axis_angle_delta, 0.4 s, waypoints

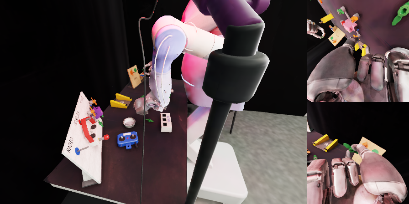R 478 -268 191, 86 52 2, 24 -43 87, 13, tips -47 -78 196, -45 -99 196, -28 -75 101, -8 -76 93, 11 -84 84. L 418 114 78, 10 -65 -75, 82 48 -31, 35, tips -49 73 196, -48 119 196, -28 79 96, -7 80 91, 13 87 82. Camera 236 816 597, 12 -82 -55, -99 -15 0

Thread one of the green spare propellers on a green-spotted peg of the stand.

right position: 0.9 -1.6 -0.4; rotation: 0.62 0.36 -0.69 10.3; gripper: 0.6; thumb: 0.0 0.1 0.0; index: 0.0 0.0 0.0
left position: -0.5 -1.3 -0.2; rotation: 0.31 -0.46 -0.83 6.1; gripper: 3.5
